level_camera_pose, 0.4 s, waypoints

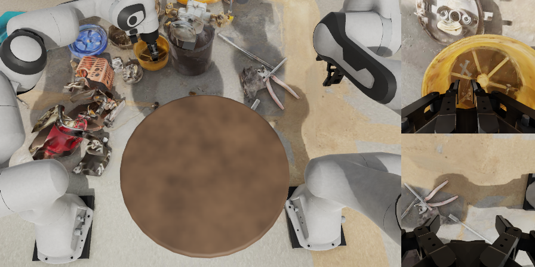R 376 764 557, 0 100 1, 7 1 -100, 85. L -185 1054 834, 5 98 -17, -33 17 93, 18. Camera 1093, 1 91 42, 100 -1 0
R594691389500600501507501400085 L454763458505598483467517593018

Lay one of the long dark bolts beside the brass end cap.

L454767458505598483467518593018
